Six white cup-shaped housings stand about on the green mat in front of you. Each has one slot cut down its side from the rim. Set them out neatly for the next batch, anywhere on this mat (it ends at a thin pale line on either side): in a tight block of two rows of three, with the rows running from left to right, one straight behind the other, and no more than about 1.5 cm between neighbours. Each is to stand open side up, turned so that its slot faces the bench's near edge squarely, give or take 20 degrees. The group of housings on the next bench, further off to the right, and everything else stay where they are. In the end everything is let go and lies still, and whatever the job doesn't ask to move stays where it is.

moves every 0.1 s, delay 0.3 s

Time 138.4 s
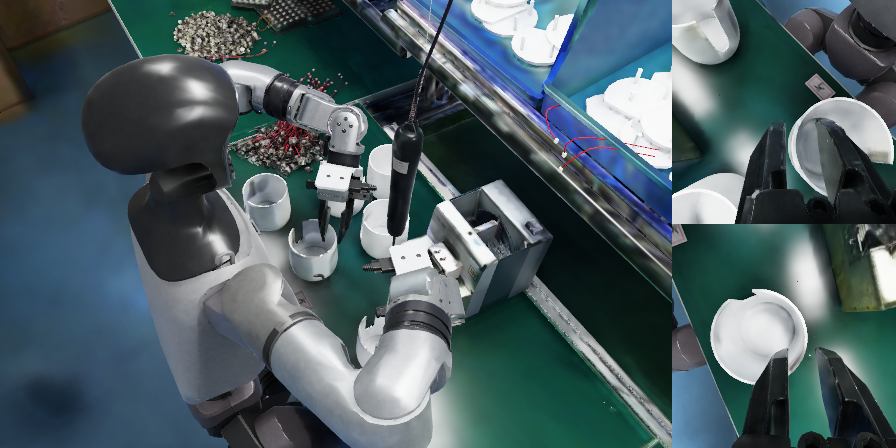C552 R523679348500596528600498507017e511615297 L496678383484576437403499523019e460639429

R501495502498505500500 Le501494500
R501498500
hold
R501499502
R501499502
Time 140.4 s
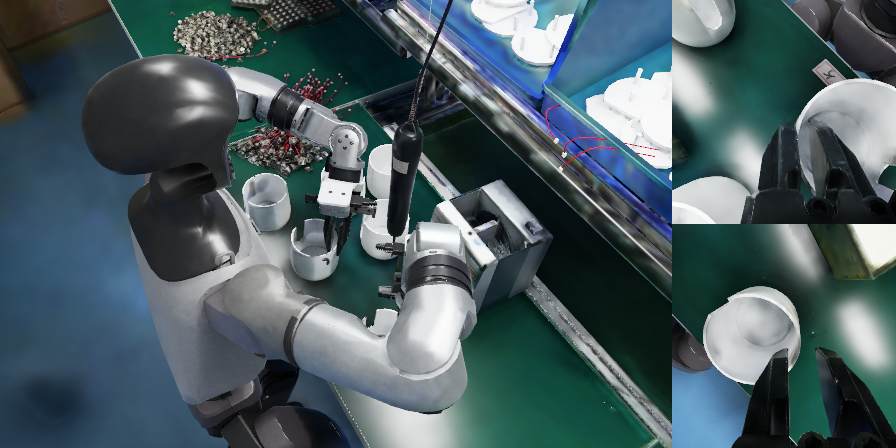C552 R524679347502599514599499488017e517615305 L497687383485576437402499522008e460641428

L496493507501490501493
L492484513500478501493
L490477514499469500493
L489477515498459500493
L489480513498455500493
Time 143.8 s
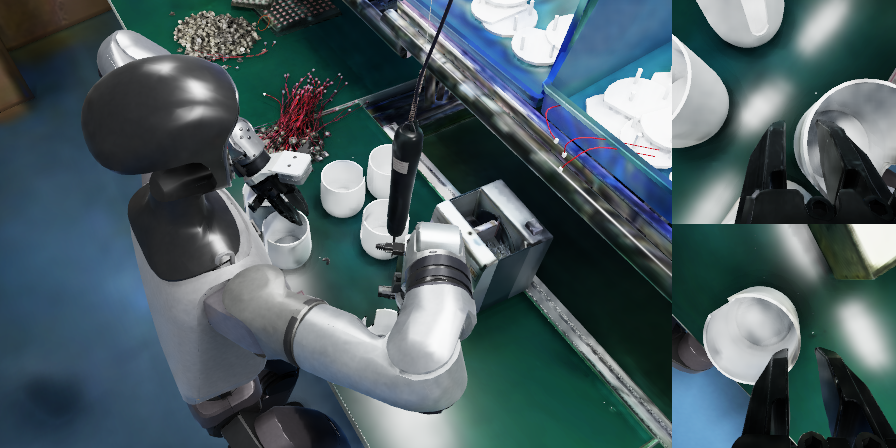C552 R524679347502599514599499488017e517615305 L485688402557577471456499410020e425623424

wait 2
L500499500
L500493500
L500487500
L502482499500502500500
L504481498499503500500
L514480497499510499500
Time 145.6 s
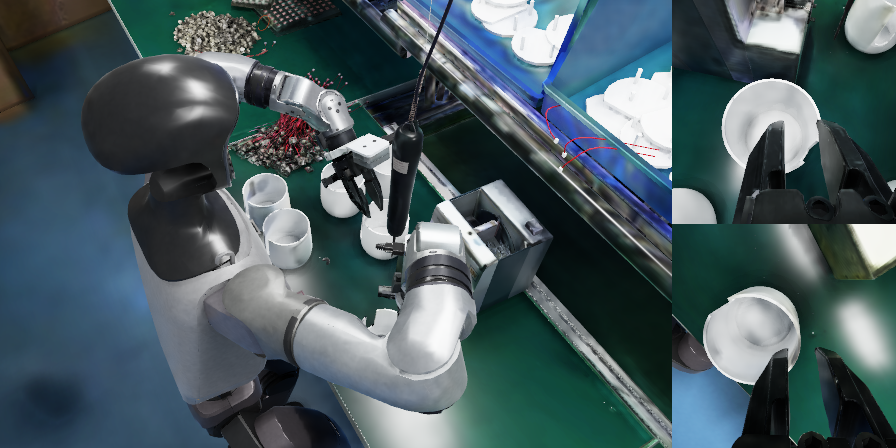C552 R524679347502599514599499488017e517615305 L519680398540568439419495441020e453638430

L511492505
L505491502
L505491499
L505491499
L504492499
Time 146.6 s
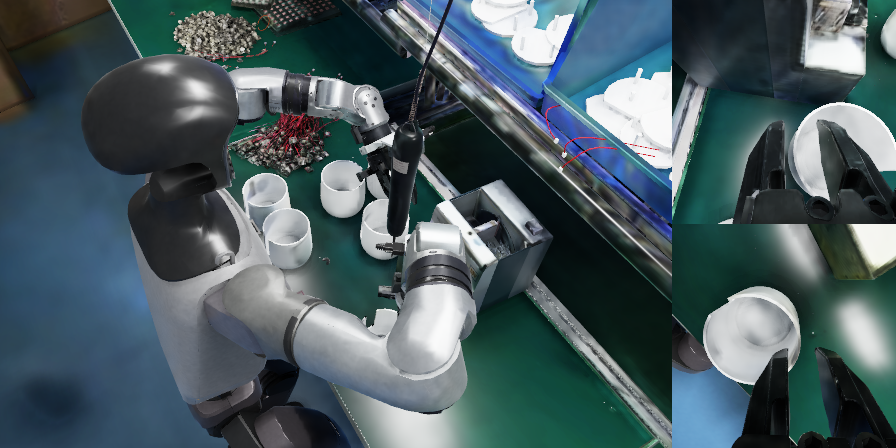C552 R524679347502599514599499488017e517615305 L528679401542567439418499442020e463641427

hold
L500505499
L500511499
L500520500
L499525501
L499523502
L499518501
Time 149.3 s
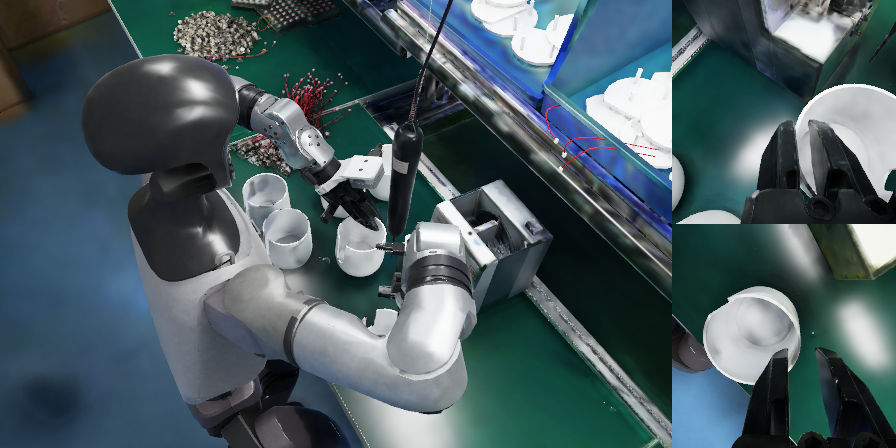C552 R524679347502599514599499488017e517615305 L515682394565568466453500412009e448645430

L498503499
L498502500
hold
hold
hold
hold
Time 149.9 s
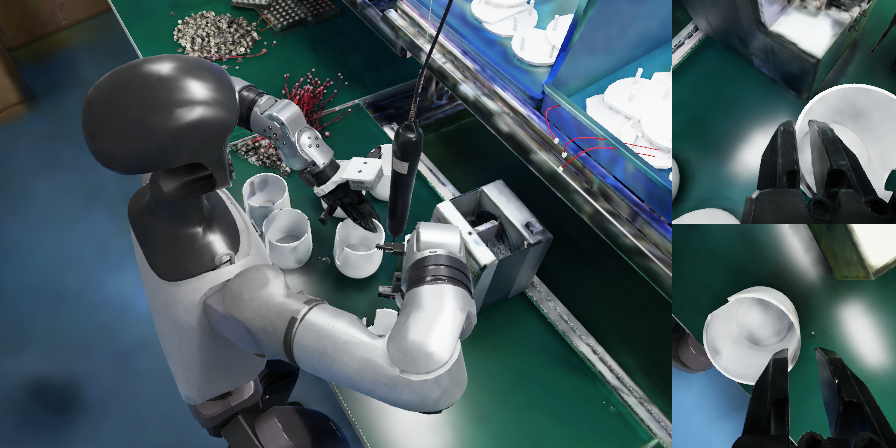C552 R524679347502599514599499488017e517615305 L515683394564568465453500412009e448645430

L500503499
L500506497
L500509497
L501509498
L502507499
L502505500
L502503500500500499514
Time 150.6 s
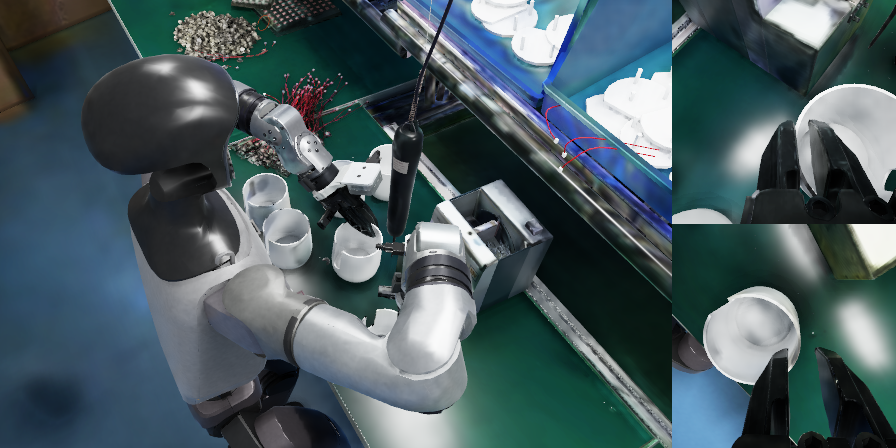C552 R524679347502599514599499488017e517615305 L514686393564569465453499412009e448646430

L501502499500501499513
L500502499500501500509
hold
hold
hold
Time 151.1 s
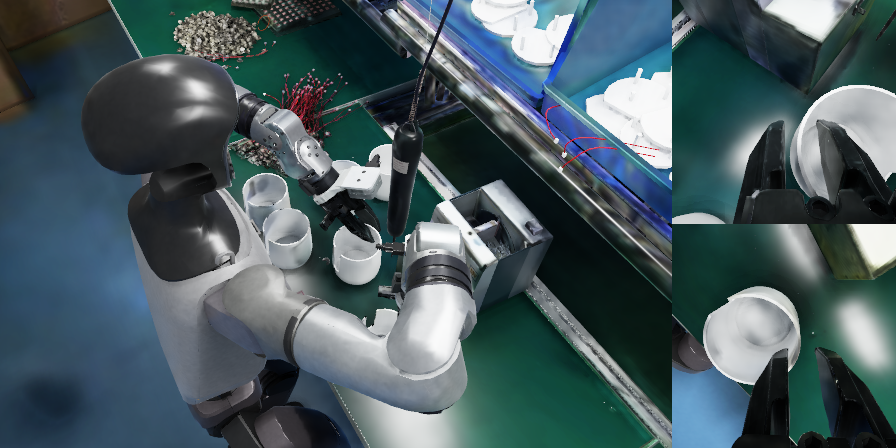C552 R524679347502599514599499488017e517615305 L515687393565568465453499412020e448647430

hold
L500499500
L500493500
L500487500
L496484504502501504500
L493485509503501507500
L484486520508502516500
L478486528512503523500
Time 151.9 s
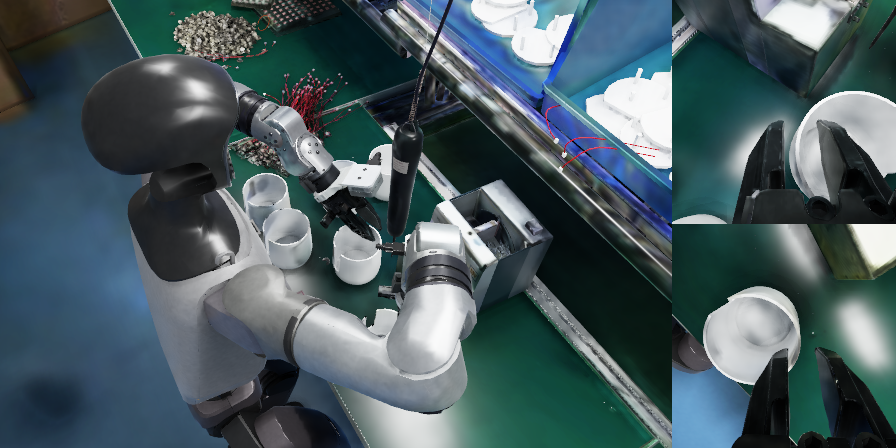C552 R524679347502599514599499488017e517615305 L515684393564569465452500412020e449644430

L471490537516502530500
L465498542517500535500
L463506539518498537500
L466507536519497536500
L473506526515497528500
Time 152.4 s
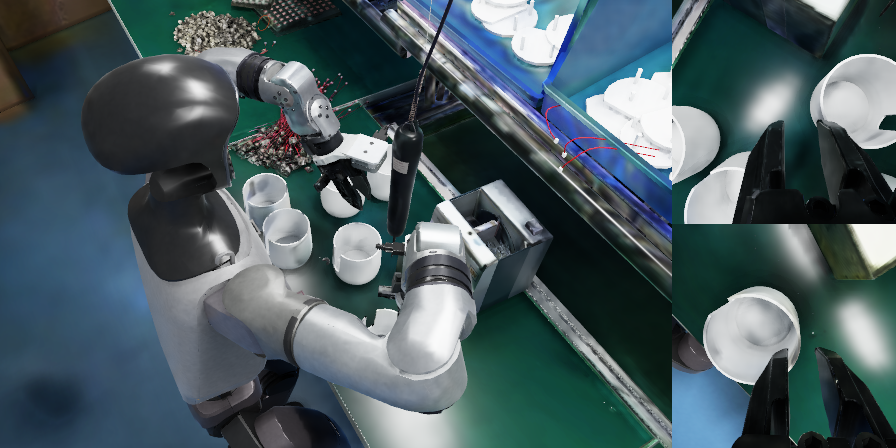C552 R524679347502599514599499488017e517615305 L507677405536591478447501415020e455633430

L479504520512497521500
L486504511506497512500
L493503506503498506500
L497501502
hold
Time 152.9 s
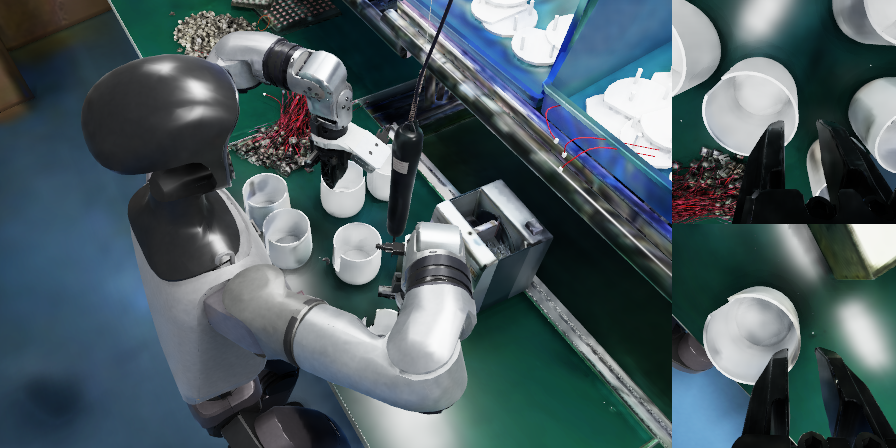C552 R524679347502599514599499488017e517615305 L497678414500600499447500415020e463625427

hold
hold
hold
hold
hold
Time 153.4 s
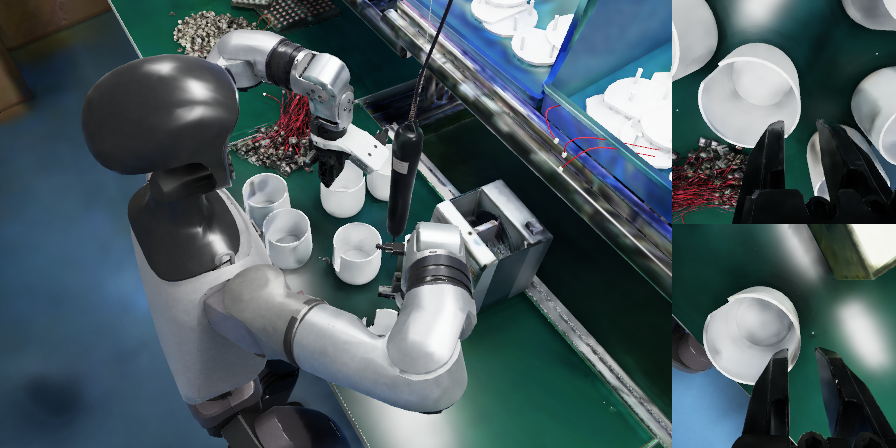C552 R524679347502599514599499488017e517615305 L496679415499600500448499414020e464625427

hold
L500506500
L500513500
L500520499
L502523498
L502520499e501501500
L501515499e501496499
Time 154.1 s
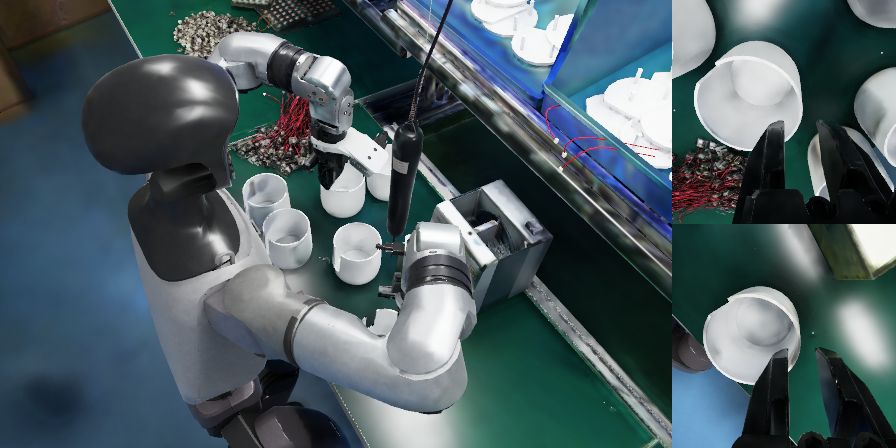C552 R524679347502599514599499488017e517615305 L496682415498600500448499414020e464626427

L500509500500499500480
L498507500499499501480
L499502500499499500492
hold
L499499501500506500500
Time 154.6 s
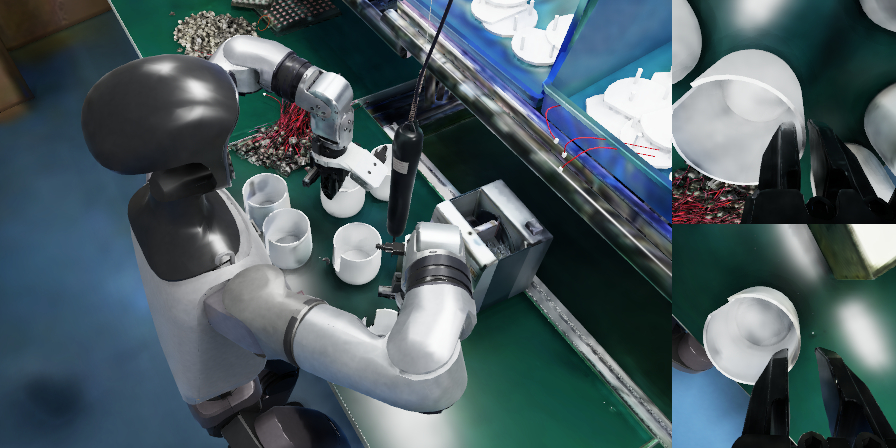C552 R524679347502599514599499488017e517615305 L496688415498600500449499414005e464627427

L497496501500513500500
L493489501501526500496
L491483502502536499496e482477501
L489484503502546500496
L486488504501551502496
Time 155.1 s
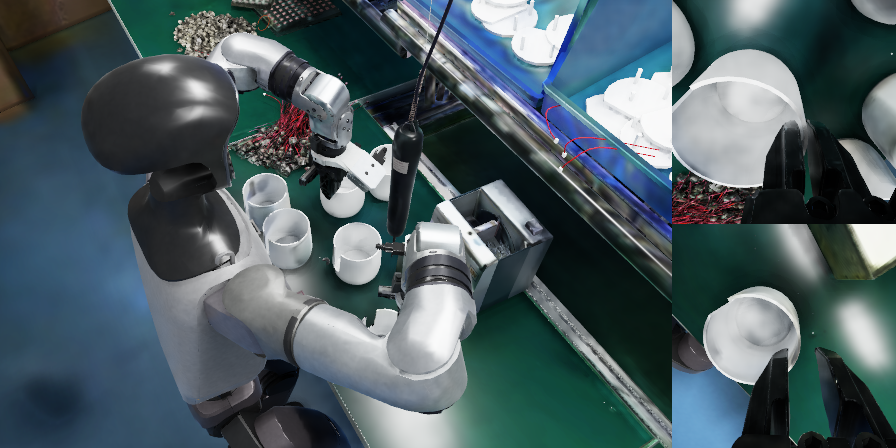C552 R524679347502599514599499488017e517615305 L495686415498600499438498422005e462624427

L485494505502554502496
L487496505502555502496
L491499503502556502496
L494500503502556501496e486510504
L498501504503555500496e493511504
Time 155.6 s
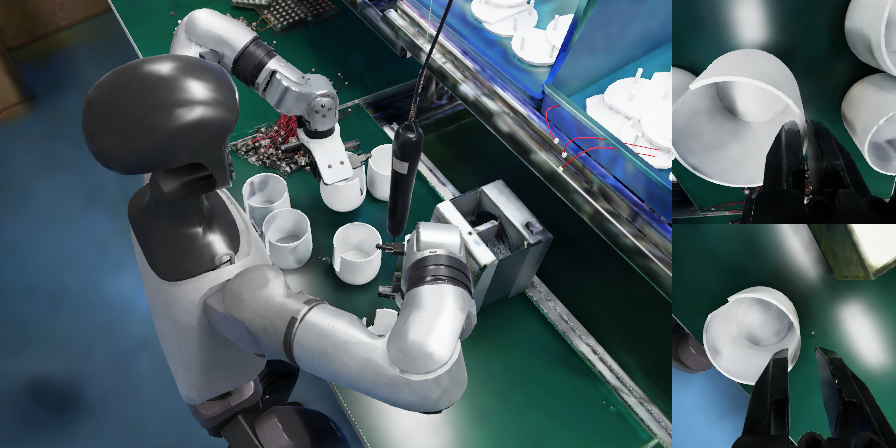C552 R524679347502599514599499488017e517615305 L491679416500600500401500483005e451618428

L502499504503555499496
L509497504502555498496
L509500505501555499496
L510500505500554500496
L511498505501554500496
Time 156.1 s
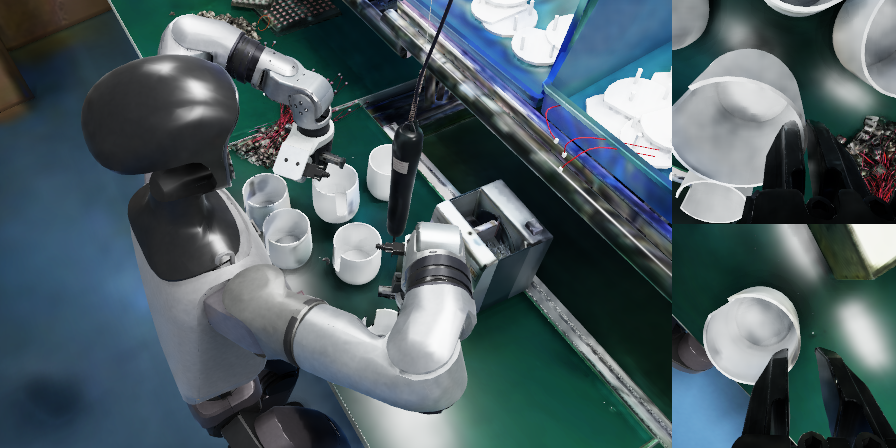C552 R524679347502599514599499488017e517615305 L491680417500600502421499561005e449621429

L511499503501551501496e527514498
L511500503501547501496e527520497
L511500502500536500496
L510499503501526499496
L507504501501518500496
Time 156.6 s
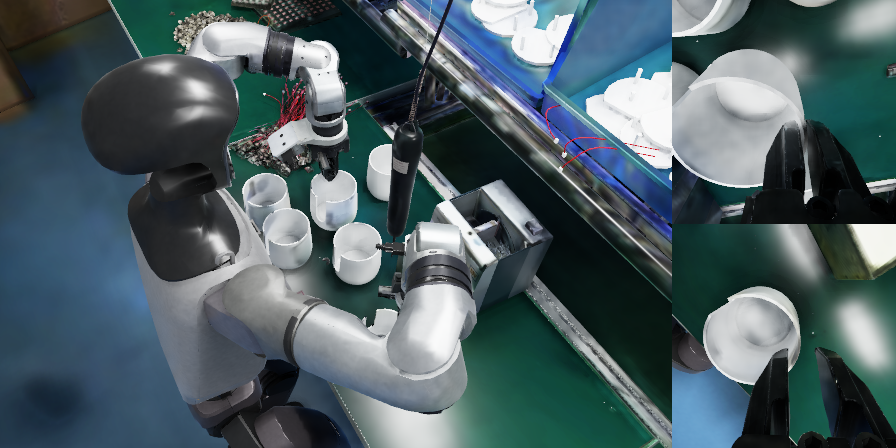C552 R524679347502599514599499488017e517615305 L495681416500600500490500599005e459624428

L506508504503515501496
L503507502502509501496
L503502504503504499496
hold
hold
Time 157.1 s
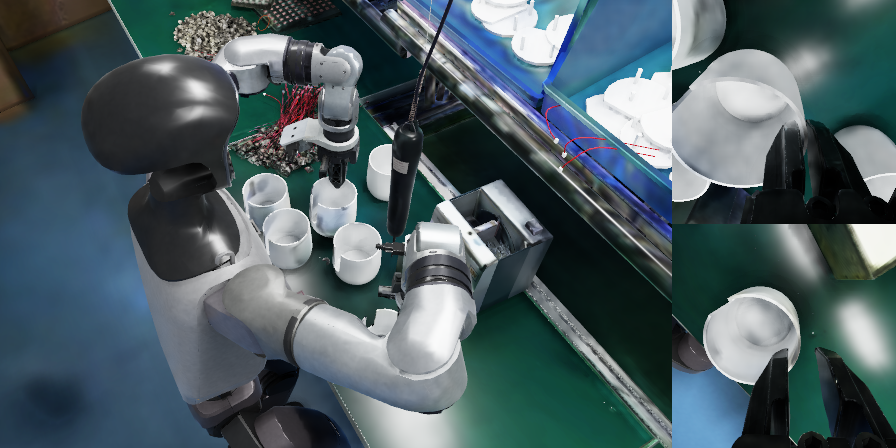C552 R524679347502599514599499488017e517615305 L498684416499600500520500598005e465627426

hold
hold
L499503497
L498507493
L497510491
L498511494
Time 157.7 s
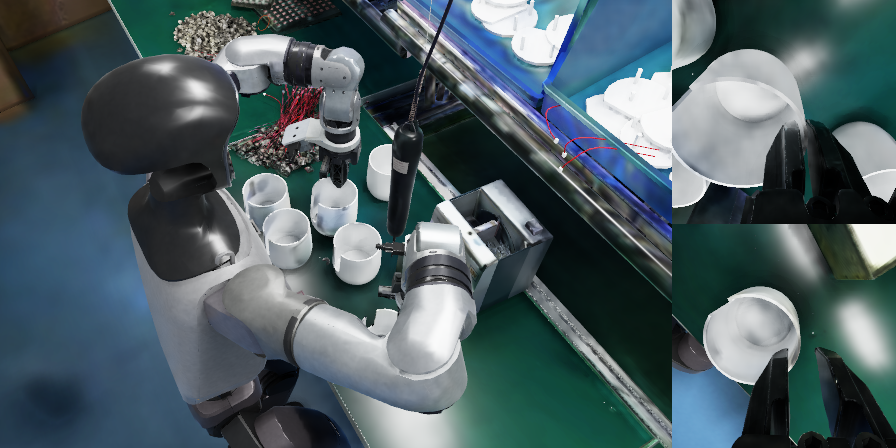C552 R524679347502599514599499488017e517615305 L499684417500600502521499598005e466627426

L499509497e501495499
L499507498e502493498
L499505500500500501514
L497504500500499502513
L499501500500500501509
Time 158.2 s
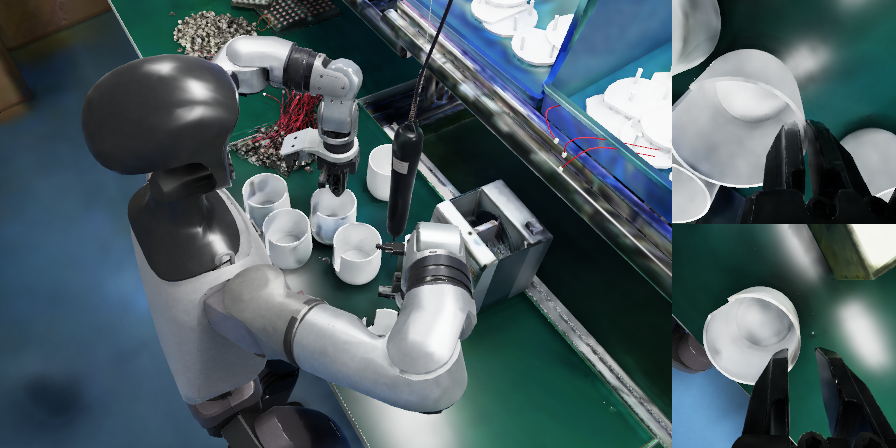C552 R524679347502599514599499488017e517615305 L499687414501600501521499598005e466627426

hold
hold
hold
hold
L500500500
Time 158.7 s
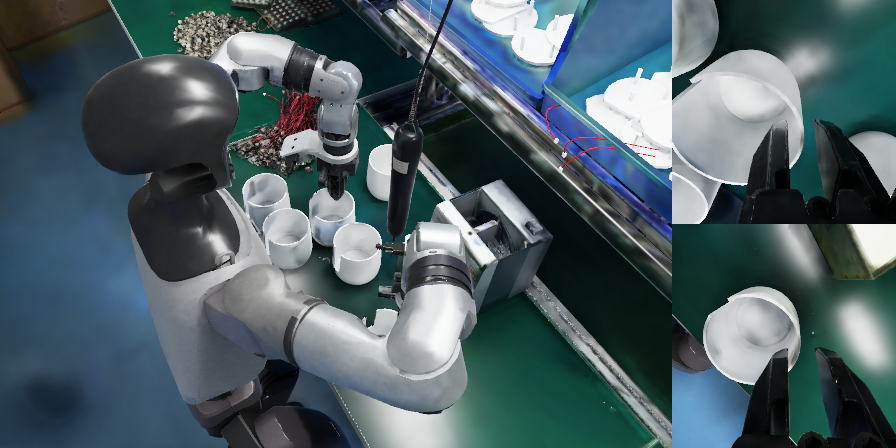C552 R524679347502599514599499488017e517615305 L498688414499600501521499598016e466625426

L500494500
L500488500
L500484499500494500500e498482496
L500484498499488500500e497479495
L499486501499473501500
L499487502498461501500
L502490503498451501500
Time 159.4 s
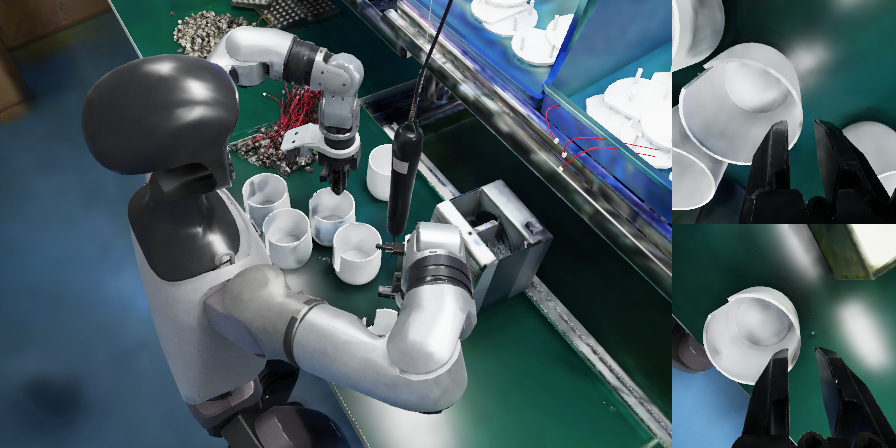C552 R524679347502599514599499488017e517615305 L499682414501600502517498599016e466621424

L504496506497445501500
L507500510498443501500
L510501512498443501500
L512501516499444501500e498507505
L515501518499445501500e501511505
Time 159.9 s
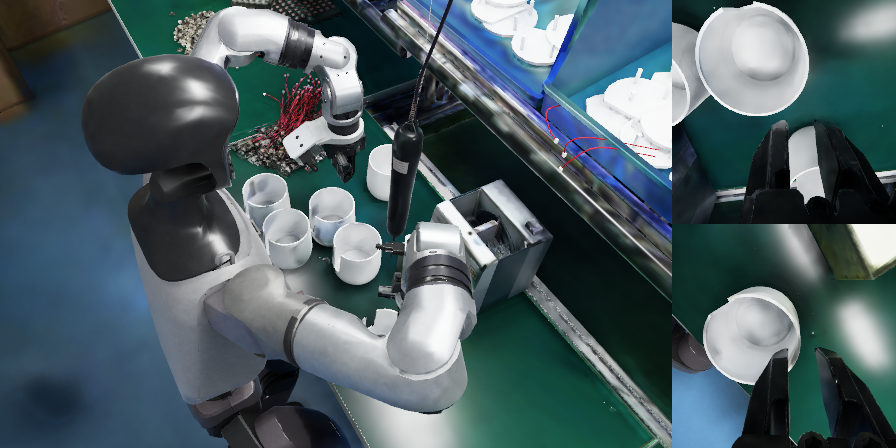C552 R524679347502599514599499488017e517615305 L502678416500600501451499587016e464614422

L518499518499446499500
L521496519500446498500
L518498518499449499500
L517500519499451500500
L513499515499461499500
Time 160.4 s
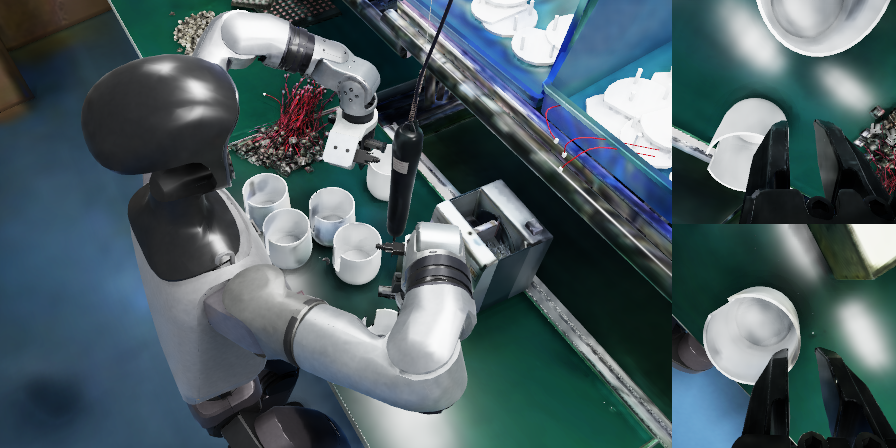C552 R524679347502599514599499488017e517615305 L508679424499600501403498524016e465616423

L510498511500471499500e507508499
L505498507500484499500e502506501
L504497504501493499500
L503496503
L501497502
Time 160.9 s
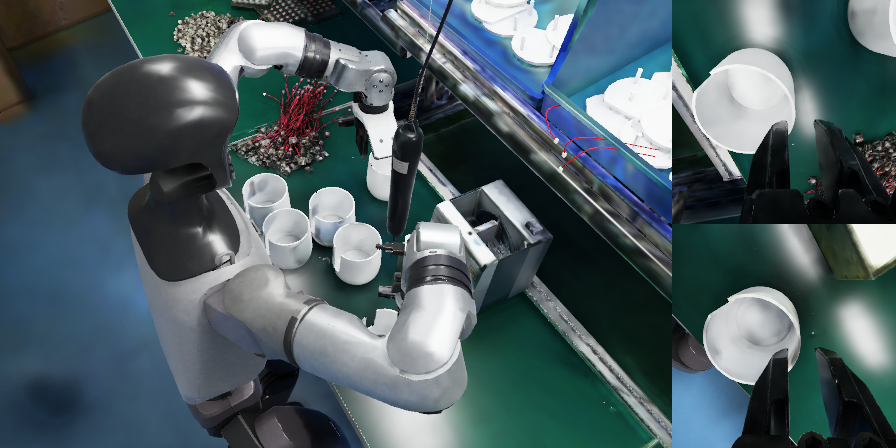C552 R524679347502599514599499488017e517615305 L513680429498600499404497472016e470618421

L501497502
L501497502
L501498502
L501499501
hold
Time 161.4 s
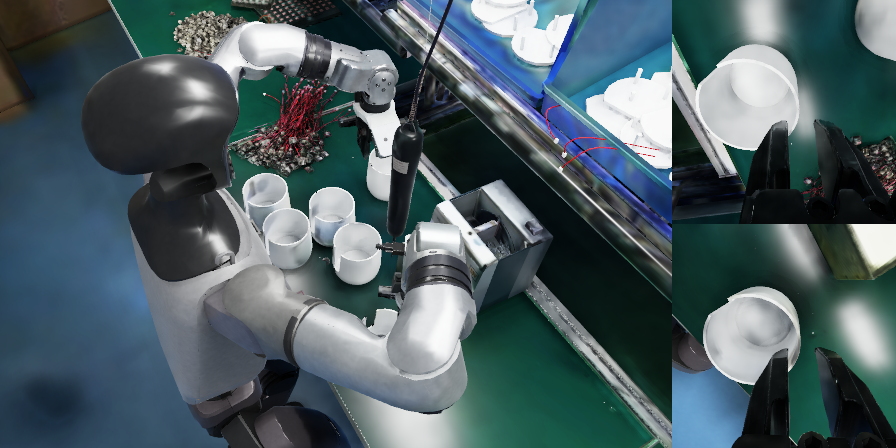C552 R524679347502599514599499488017e517615305 L513679430498600500404498471016e470619421

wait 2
L500506500
L500512500
L500520500
L499525500
L499521500
L499515501
L499509501500500500484
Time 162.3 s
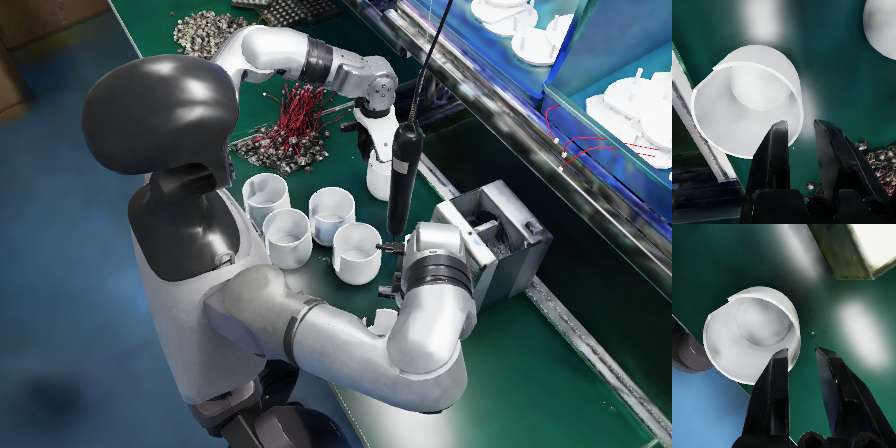C552 R524679347502599514599499488017e517615305 L514684430498600500404499470016e471620422

L499506501499500501484
L499504500499500501495
L498503500
L494497500499505501500
L491492500499510501500
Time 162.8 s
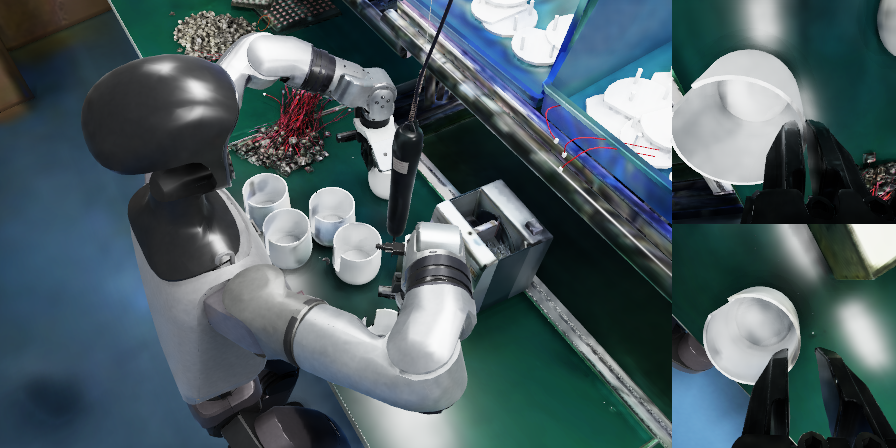C552 R524679347502599514599499488017e517615305 L514688430499600500405499470005e471623422

L485484504500523501496
L480480507501532501496
L475483510502542501496
L472488509503547501496
L469497510502550502496e477507511
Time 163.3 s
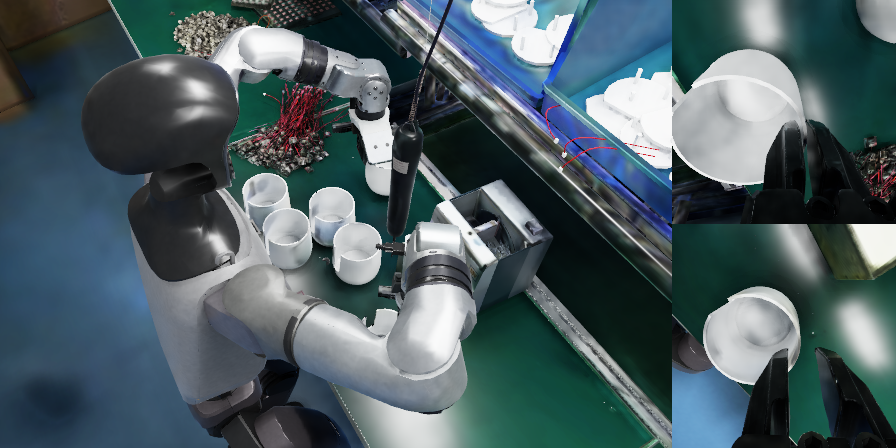C552 R524679347502599514599499488017e517615305 L510682432500600500400500491004e467621424

L469503510502549502496e481511510
L474503509501550500496
L478500508500550499496
L480499505499543502496
L482497504499537504496
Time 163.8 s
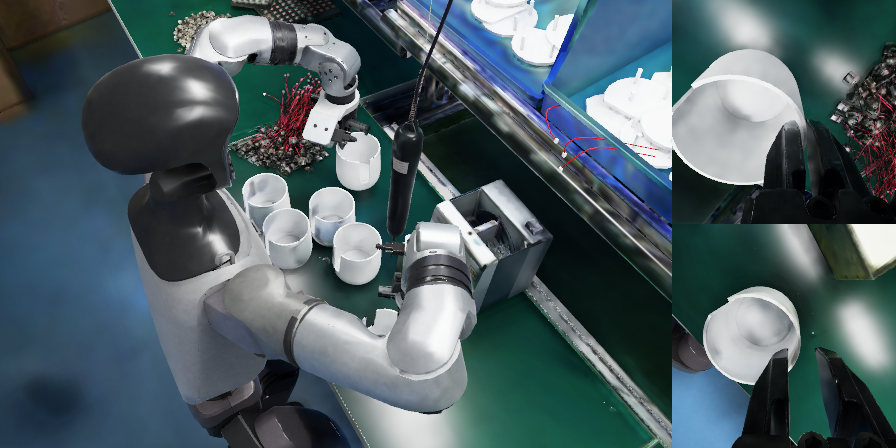C552 R524679347502599514599499488017e517615305 L498680437501600503419499559004e459622428

L488495500498527504496
L490495500499520504496
L489496499500520504496
L485501497501524505496
L483510498502530504496
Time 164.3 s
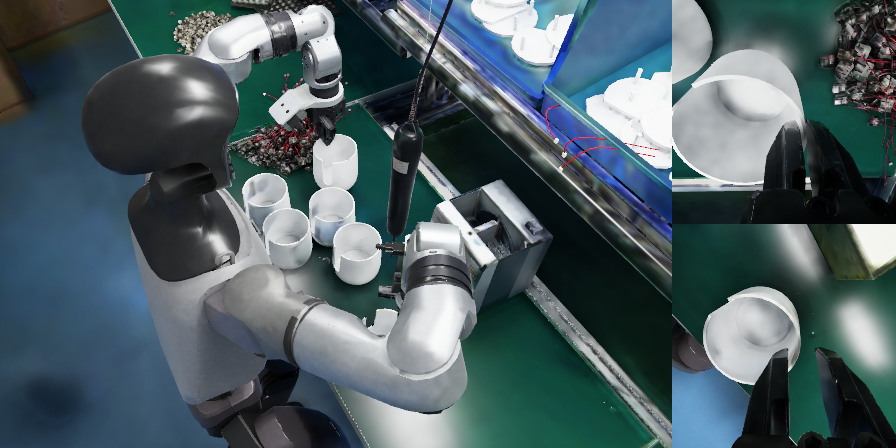C552 R524679347502599514599499488017e517615305 L494678437502600499459502591004e458624428

L486515499502534501496
L493515501502530499496
L496514501502525499496
L497510501501513500497
L498505501501506501497e500495499
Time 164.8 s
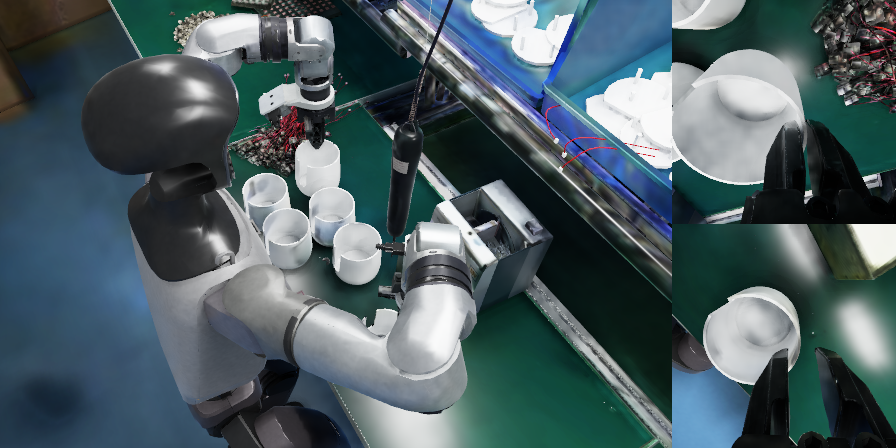C552 R524679347502599514599499488017e517615305 L488681436500600499500501600004e455621428

L498503500e501495498
L496504499
L495505499
L497503499
L498502499
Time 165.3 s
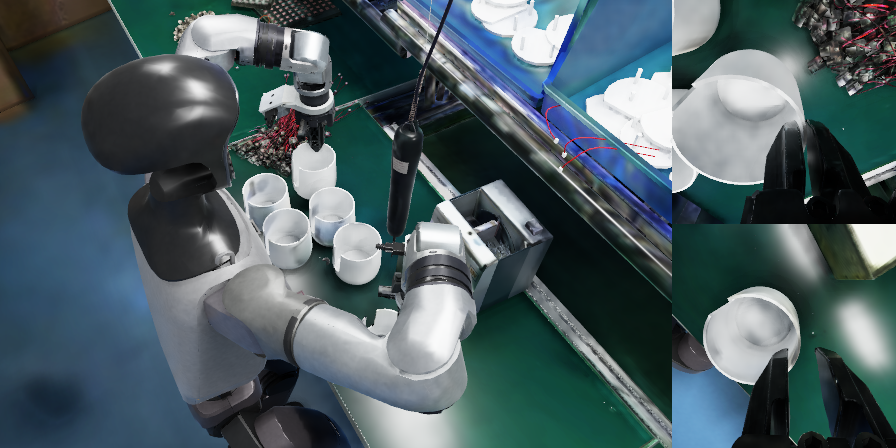C552 R524679347502599514599499488017e517615305 L488683436500600501511499599004e454620428

L498501499
hold
hold
hold
hold
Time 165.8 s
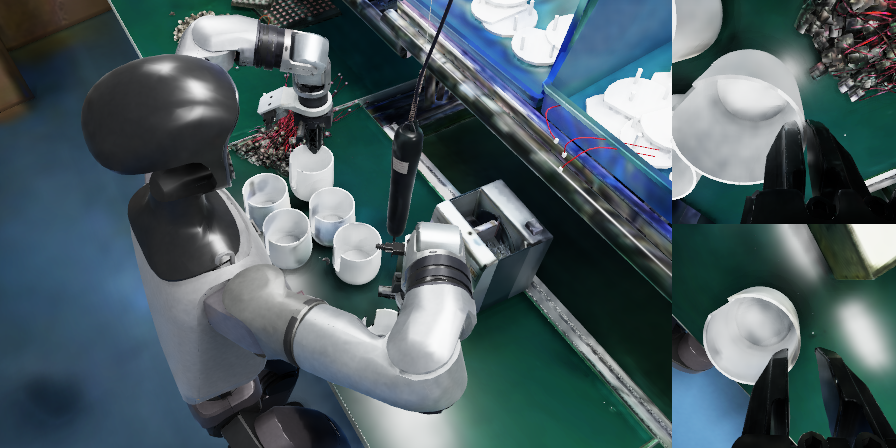C552 R524679347502599514599499488017e517615305 L488683436499600500512500599004e454621428

hold
R500506501 L500503495
R500513501 L499507490
R500520501 L499509490
R501523501 L500508493
R501520501 L501506497
R501515501 L502504498e501496499
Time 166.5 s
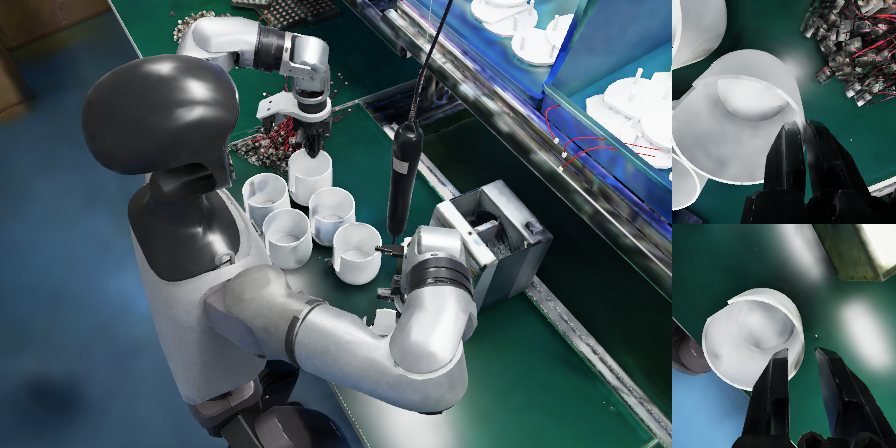C552 R523683347501599514599501487017e518617306 L487686434499600501512500599004e454621428

R501508500500500499483 L502502499499501499514e501494498
R501504500500500500483 L499502500499500500513
R501502500500500500495 L498502500500500501509
hold
R496496501500495500500 L500493500
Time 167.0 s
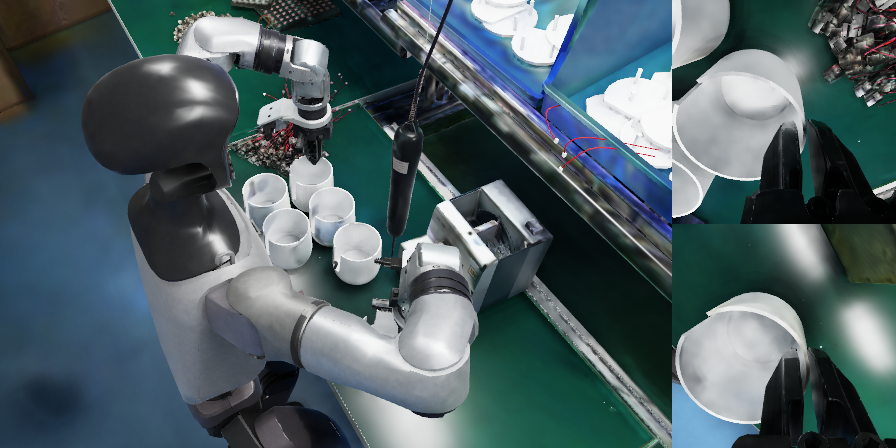C552 R524688347502599514599500487005e519619307 L487687433499600501512500599015e454621428

R492491503500490500500 L500487499
R481482508500480500496 L500488499500494500500
R474476512500472499496 L499493500500487500500
R465474516499464499496 L506488499499477500500
R461475517499460500496 L511482499499470500500e512490494
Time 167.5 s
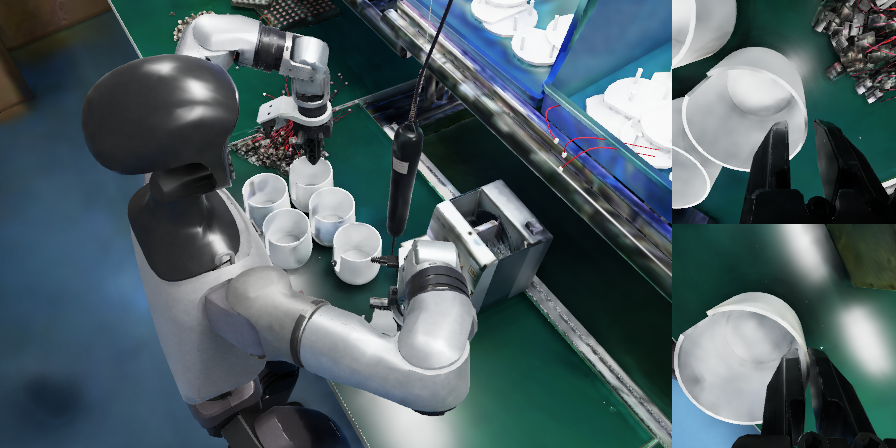C552 R521686349500599515600500497005e519618308 L487684433499600501511499599016e455619428

R459480519499457500496 L516477496498468500500e517486491
R460484521500456499496 L517478495498468500500
R462489526501456499496 L511486493497473501540
R465492531501456500496e503501547 L507490492498478500540
R468500538502458500496e501509554 L502496495499487500540
